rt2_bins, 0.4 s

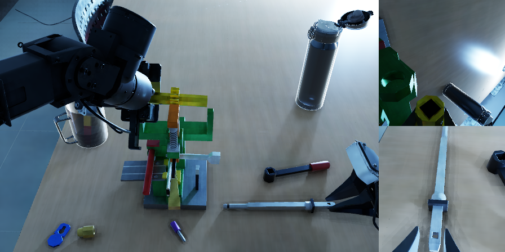R 406 -286 24, -4 85 -52, 100 4 -2, 20. L 473 41 199, 70 -21 -68, 70 -2 72, 19. Camera -58 -41 600, 75 3 -65, 5 -100 0

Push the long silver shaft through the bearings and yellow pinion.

0 127 140 119 128 128 127 191 128 127 125 127 128 128 255
